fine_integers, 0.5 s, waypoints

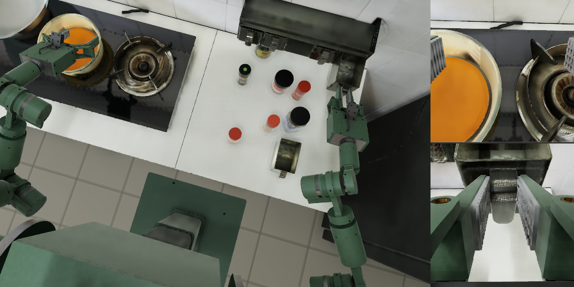R 666 -390 243, 83 -1 -56, -1 -100 0, 21. L 619 416 258, 76 -1 -65, 1 -100 3, 85. Base. Camera 275 -100 1135, 15 4 -99, 27 -96 0
66625,-38965,24294,27673,-103,14752,2089,61906,41556,25765,28363,269,13038,8520,0,0,0

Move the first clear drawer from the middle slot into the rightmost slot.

70746,-38828,24794,27691,-109,14740,947,61901,41562,25773,28364,270,13036,8520,3,0,-5
